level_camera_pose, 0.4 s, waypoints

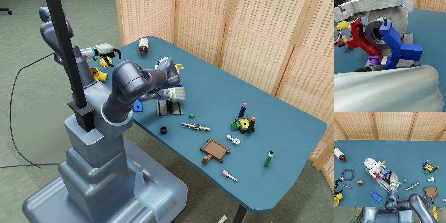R 40 947 1157, -30 39 87, 95 17 25, 15, tips -9 94 114, -27 109 145, -30 77 98, -43 78 81, -58 81 72. L -282 866 1321, 58 82 -5, 57 -35 75, 57, tips -2 84 128, 14 128 150, 17 78 90, 32 83 76, 51 85 69. Camera 994, 1 69 72, 100 -1 0
R510737539470539587595517525015t500500500i500500500m500500500r500500500l500500500 L429717580558582495557465575057t500500500i500500500m500500500r500500500l500500500

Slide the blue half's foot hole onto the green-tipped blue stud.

R510736541469538587595518525000 L430716580558582495557465575060t500501499
